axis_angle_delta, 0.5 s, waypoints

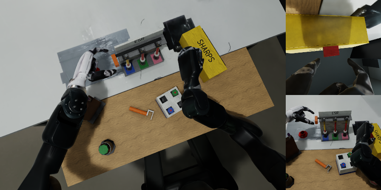R 537 -155 109, 43 -77 -46, 89 43 12, 56, tips 5 87 180, 5 159 194, -8 97 125, -27 96 127, -46 99 126. L 582 161 187, 8 -93 -36, 100 8 0, 65, tips 37 82 158, 39 168 167, 38 104 105, 57 107 99, 74 111 95. Camera 339 122 841, 15 -5 -99, -30 -95 0

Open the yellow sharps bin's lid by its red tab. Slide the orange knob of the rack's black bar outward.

right position: 0.0 -0.8 -1.8; rotation: -0.57 0.79 0.22 0.6
left position: 0.2 -1.3 -1.0; rotation: 0.40 -0.55 0.73 0.6; gripper: 6.3
